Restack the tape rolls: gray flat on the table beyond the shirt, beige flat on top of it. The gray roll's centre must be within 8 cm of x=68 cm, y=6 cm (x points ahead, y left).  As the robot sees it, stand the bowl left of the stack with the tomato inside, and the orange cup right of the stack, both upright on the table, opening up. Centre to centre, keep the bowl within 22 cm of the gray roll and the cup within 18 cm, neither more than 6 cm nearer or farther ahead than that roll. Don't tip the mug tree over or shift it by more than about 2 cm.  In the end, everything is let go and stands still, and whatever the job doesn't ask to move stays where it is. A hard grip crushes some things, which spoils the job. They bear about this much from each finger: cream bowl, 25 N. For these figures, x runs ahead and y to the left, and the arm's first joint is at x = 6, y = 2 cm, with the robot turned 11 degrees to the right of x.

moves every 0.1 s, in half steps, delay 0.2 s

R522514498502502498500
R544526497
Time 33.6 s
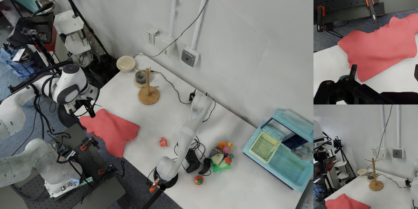C562 R406780383501599487447512584088e341690293

R586552493506506494500
R622574487506508492500
R646590482506508492500
R656598480506508492500
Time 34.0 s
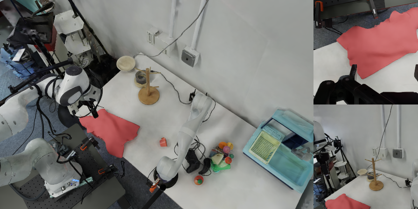C562 R412783383503599490449510586088e343689296

R658600482508506492500
R658600484508506492500
R658600484508506492500
R658600484506506492500
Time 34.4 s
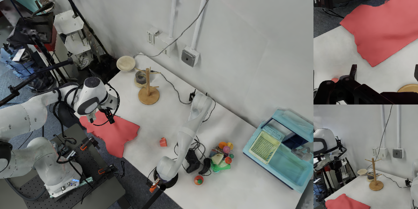C562 R434797381508600495455508589088e353685306

R658602484506506492500
R660602486506506492500
R660606482508508492500
R660608478510508492500
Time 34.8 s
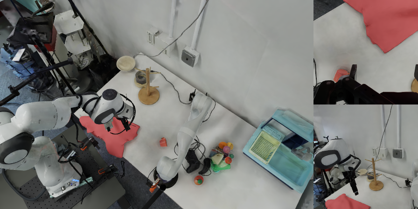C562 R456811379512599500459505591088e370684317

R658612472516510488500
R656614466520512484500
R650618462526516482500
R645620458528518480500
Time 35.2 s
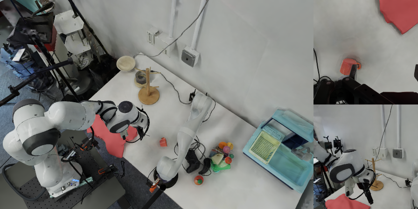C562 R478825375518598506465501594088e391688325

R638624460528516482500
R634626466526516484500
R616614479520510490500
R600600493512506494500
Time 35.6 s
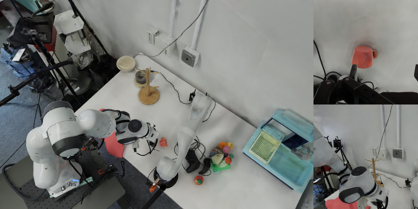C562 R498842367529594517473492596088e413698327

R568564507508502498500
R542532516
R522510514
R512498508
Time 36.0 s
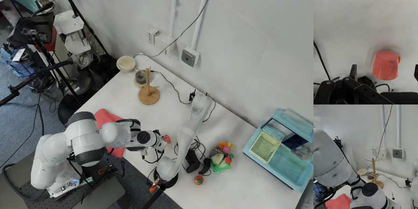C562 R510856364532592521477486596088e429711322

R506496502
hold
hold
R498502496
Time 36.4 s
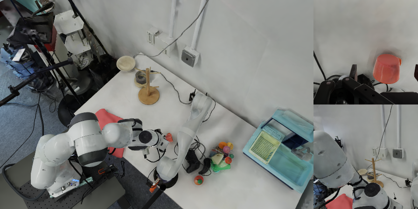C562 R512856366533592522476486596088e431713322

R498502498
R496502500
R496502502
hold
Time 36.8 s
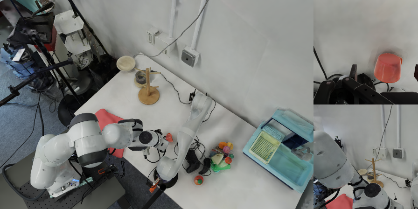C562 R513856365533592522476485596088e431713322

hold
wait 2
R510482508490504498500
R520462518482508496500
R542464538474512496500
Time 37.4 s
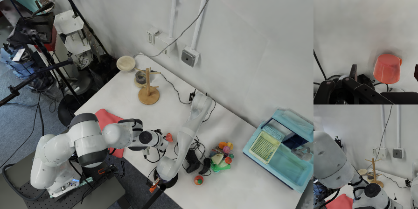C562 R513857366532592522476485596088e430713324

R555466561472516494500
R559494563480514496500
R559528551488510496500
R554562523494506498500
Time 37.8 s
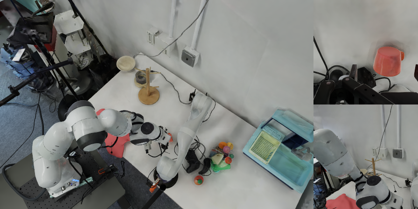C562 R517854370535593510479497598088e426714338

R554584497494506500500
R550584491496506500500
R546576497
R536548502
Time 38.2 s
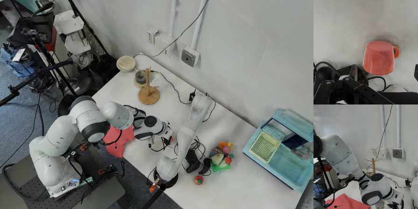C562 R522860375535593506481500598088e427720347

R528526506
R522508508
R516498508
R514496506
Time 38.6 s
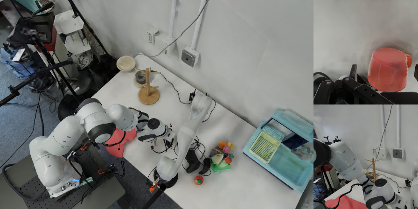C562 R525869374535594505482502598088e431728349

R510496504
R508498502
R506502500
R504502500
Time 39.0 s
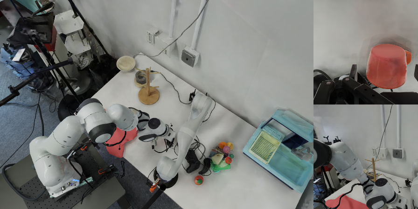C562 R526868375536593505483501598088e431728349

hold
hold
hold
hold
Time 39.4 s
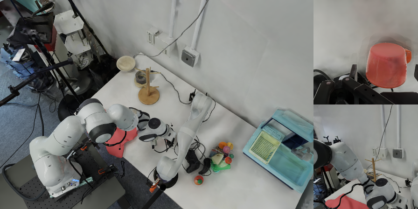C562 R527868375536593505484501599088e431729349

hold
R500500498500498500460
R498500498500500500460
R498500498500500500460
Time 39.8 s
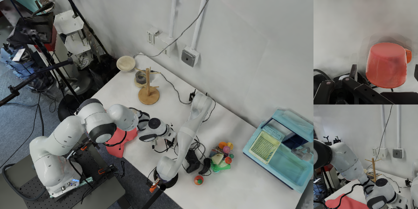C562 R527868375536593505483501599087e431729349

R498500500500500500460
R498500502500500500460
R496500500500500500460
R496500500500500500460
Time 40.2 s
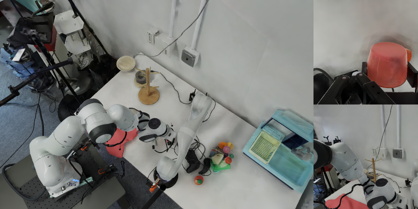C562 R528868375536593505483501599060e431729349

R496500500500500500460
R496500500
R496500500
R496500500
R496500500
R492478504
R490454506
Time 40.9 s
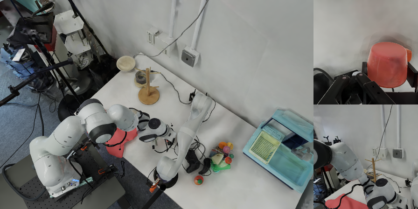C562 R528868375537593505483501599059e431729349

R464450528500506502490
R439450545500514502490
R401462573498522504490
R371474592498528504490
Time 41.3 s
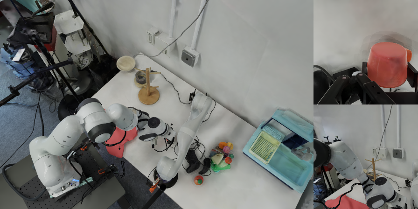C562 R527866377537593506484500599059e429727351

R355482604498534504490
R351484606498536504490
R357482600498536502490
R367480594498536502490
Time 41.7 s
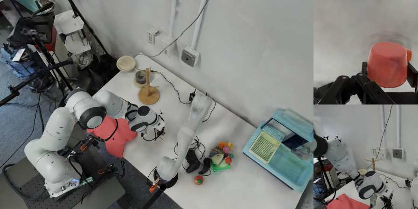C562 R510864392537593501496501600059e415724364

R399494571500530500490
R427510549500526500490
R468526520498518500490
R496536500498512500490
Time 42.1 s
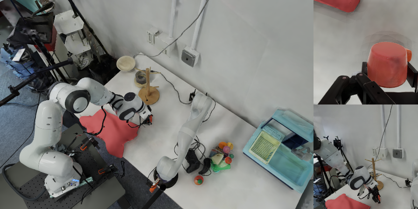C562 R489864408536593496511501599059e396724376

R512524494498506500490
R518510500
R516500508502504500521
R514500508502504500521
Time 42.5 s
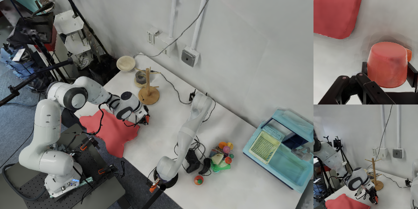C562 R485868408536593492516502599059e392727380

R512500508502502500521
R510500508500502500514
R506498506500500500505
R504498504
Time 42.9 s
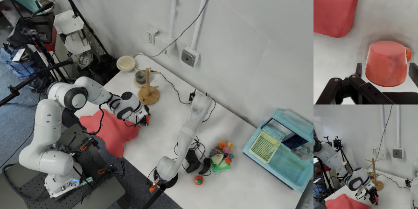C562 R486869409536593493517501598078e392728380

hold
R496498500
R496498500
R496498498
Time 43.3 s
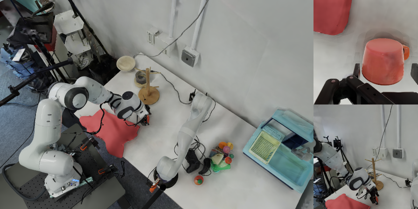C562 R487869410537593493518501598080e392729381

R496498498
R496498500
R496498500504498510500
R494500500508498522500
R494500504518496540500
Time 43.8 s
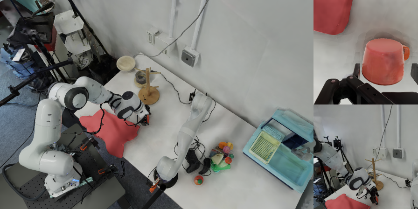C562 R487869409536593493517501599080e394728380

R496494508525494556500
R502482510533492566500
R504472510535490572500
R504470512537490572500
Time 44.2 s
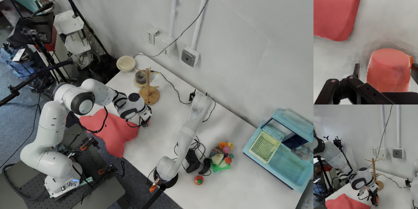C562 R484872409518598497515500599080e404726373

R500476518535490572500
R496484520527490570500
R500494522521492570500
R506508522513494556500
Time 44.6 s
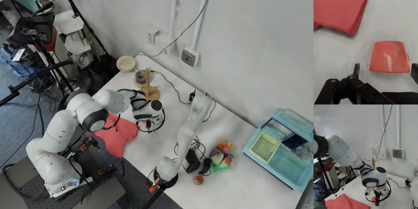C562 R483867408478597513512490599080e422724358

R512520520509496544500
R516526516506500526500
R516524512502502514500
R516516508500502506500
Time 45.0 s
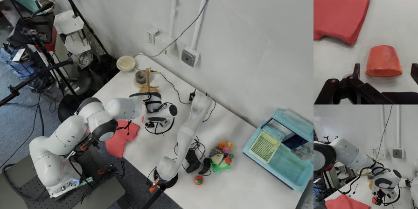C562 R482865409451585518511486598080e432733352

R514508504
R512504502
R512504496
R510506494
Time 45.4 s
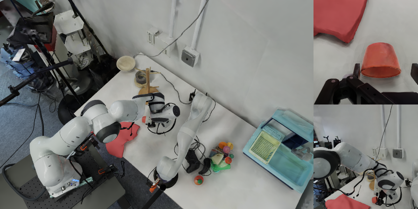C562 R482867411447583518510485598080e434739352

R506506492
R504506494
R500504496
hold
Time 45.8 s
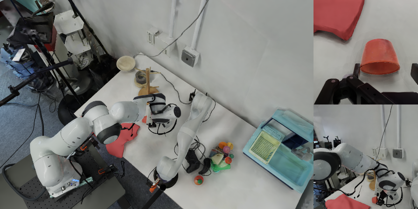C562 R484867411447582520512484598080e435740352

hold
hold
hold
hold
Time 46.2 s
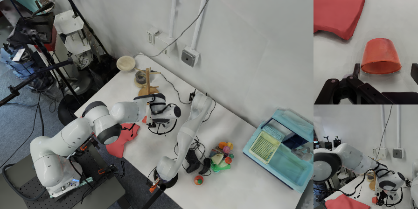C562 R484867411447583519512485598080e435740351

hold
R492498492500504500500
R482498486500508500500
R482498486500508500500
R486498488502508498500
R490492494502506498500
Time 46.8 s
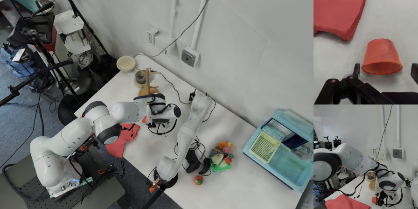C562 R483868410446582518513486598080e435740351

R494490498502506498500
R494488500504506498500
R494488500504506498500
R492490500504504498500
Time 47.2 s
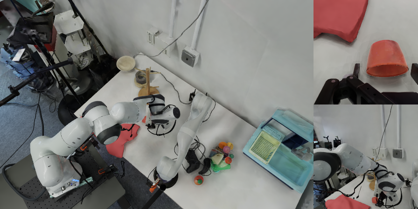C562 R482869409447583518514487598080e435739351

R492492498
R494498498
hold
hold
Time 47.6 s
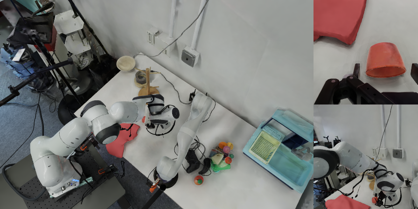C562 R482867409448583520516486598080e434737351

R502504500
R504504502
R504502502
R504502502
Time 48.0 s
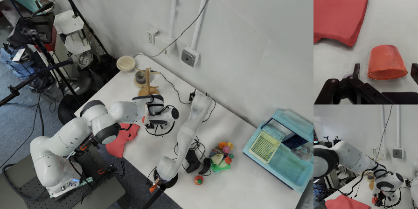C562 R481867409448583521516485598080e434736350

R504502502
R504502502
R504502502
R504502502
R504502502
R504502502
R502502502
hold
R500504500
R500504500
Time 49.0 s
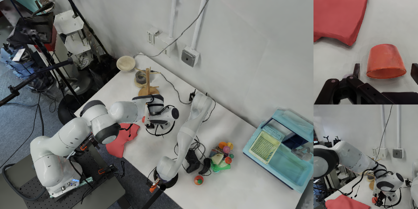C562 R481867409448583521515485598080e434736350

R500504500498500502460
R500502500500500502460
R500500500500500502460
R498498500498500502460
R498498500498500502460
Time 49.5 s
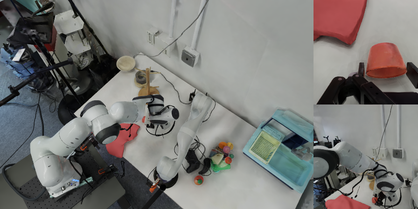C562 R482868409448583521515485598064e434737351

R496498498498500502460
R498498498498502500460
hold
hold
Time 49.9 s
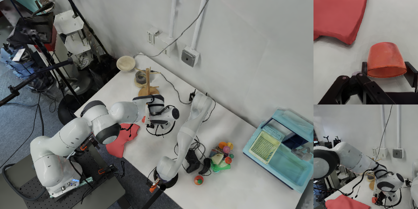C562 R482868409448583521515485598059e435737351

hold
hold
R500482496498500492490
R500468496496500484490
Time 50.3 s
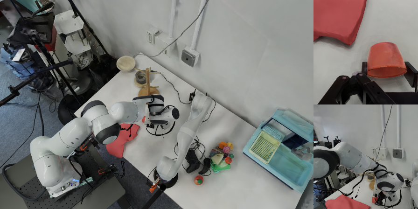C562 R482868409448583521516485598059e434737351

R502458490488502462490
R498452482483502444490
R488448474477502430490
R478442466473502424490
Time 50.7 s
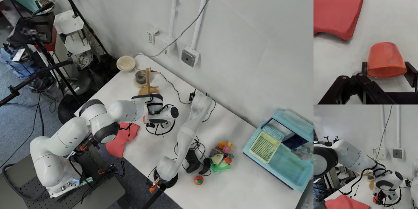C562 R485866410456587521517485597059e432733352

R472444462473502424490
R472450460475502424490
R474462464477502424490
R478474470477502422490
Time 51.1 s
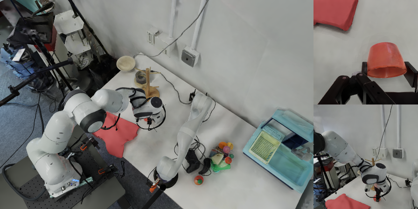C562 R486861409491599510515491598059e417719358

R482484478479502422490
R484490488479500422490
R492496494479498422490
R502498500479498420490
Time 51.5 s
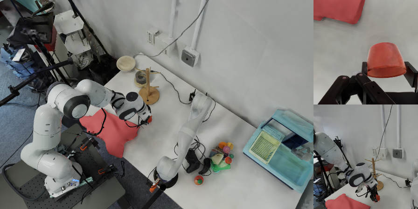C562 R485857405529596498517497598059e397716369

R514506502481496428490
R522510506485494438490
R526528506491492456490
R528542504494492472490
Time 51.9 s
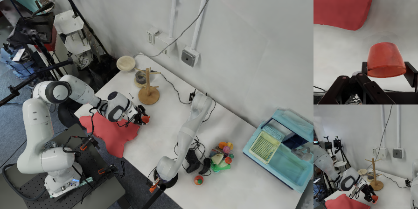C562 R481858404558580488520501598059e370730385

R528544506496494486490
R524540508498494492490
R514528514500494496490
R506520516502494500490
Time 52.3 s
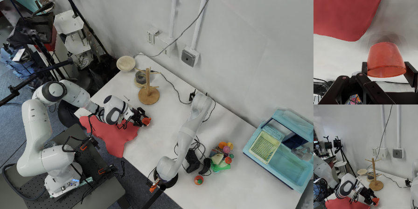C562 R483864403569571485519502598059e359747391

R502514514502494502490
R498512514502494502490
R498512512502496502490
R498512512502496502490
